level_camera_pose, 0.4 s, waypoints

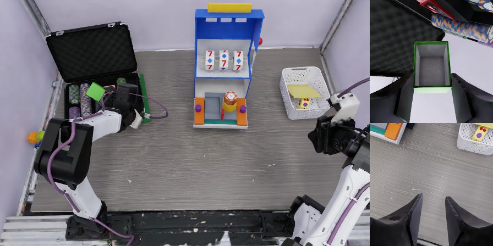R 346 720 370, -23 57 79, 96 0 28, 30. L -310 852 594, -47 58 67, -54 41 -73, 48. Camera 970, -2 87 49, 100 2 0
R586680342477557579596500528030 L422713398453558567446541427048

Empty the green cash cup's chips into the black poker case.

R586680342478557579596500527030 L421709398456553572469566432041
